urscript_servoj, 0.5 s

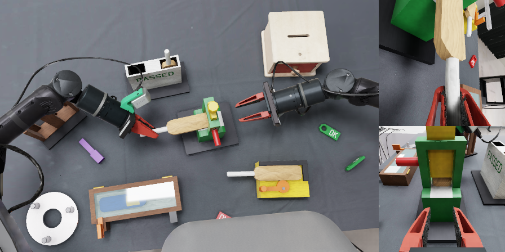R joints 13 135 -84 55 -39 90, 409 -96 117, -9 93 -35, 100 10 -1, 32. L joints -19 144 -99 -47 69 41, 383 136 106, -45 -74 -50, -69 -7 72, 12. Camera 211 64 921, 22 -3 -98, -12 -99 0
servoj([0.2355, 2.3575, -1.4666, 0.9570, -0.6819, 1.5649]) # right
rq_move(171) # right
servoj([-0.3322, 2.5164, -1.7362, -0.8192, 1.1959, 0.7090]) # left
rq_move(224) # left

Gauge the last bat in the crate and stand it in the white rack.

rq_move(170) # right
servoj([-0.3269, 2.5361, -1.7424, -0.8146, 1.1849, 0.6997]) # left
rq_move(255) # left
